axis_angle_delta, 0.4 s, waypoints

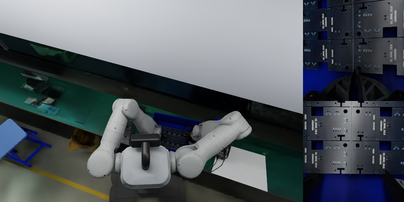R 225 -316 20, 5 18 -98, 97 -25 0, 82. L 275 -114 19, 21 -25 -95, -93 23 -27, 5. Camera -125 -15 1321, 48 -2 -88, -3 -100 1

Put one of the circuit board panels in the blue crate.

right position: 0.4 0.6 0.0; rotation: 0.79 -0.28 0.54 1.1
left position: -0.1 -0.6 0.0; rotation: -0.93 -0.06 0.37 1.0; gripper: 0.3
